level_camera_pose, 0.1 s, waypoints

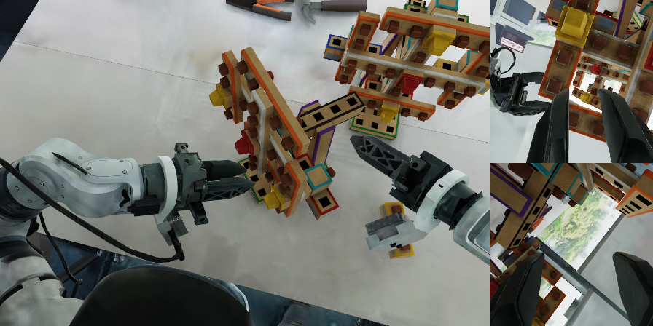R 154 408 186, -55 41 73, -63 -77 -4, 55. L -3 434 158, 86 45 23, -40 33 85, 22. Camera 687, 0 92 38, 100 0 0
R538602297445541573437423496055 L499609290586545523460533585022

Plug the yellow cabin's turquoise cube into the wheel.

R540597299444528578458409503056 L496607294591539512466557575021
